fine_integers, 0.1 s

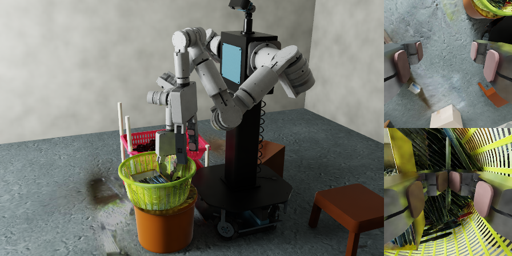R 408 -32 329, 4 1 -100, -98 -17 -4, 15. L 459 415 673, -5 1 -100, -69 -73 3, 102. Camera 901 1675 1273, -32 -88 -34, -94 34 0
40752,-3185,32910,-23857,19993,-371,1462,45867,41530,67272,29071,-11579,-849,10200

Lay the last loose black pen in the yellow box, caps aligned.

40777,-3200,33042,-23833,20025,-368,1392,45867,41531,67270,29064,-11586,-864,10200
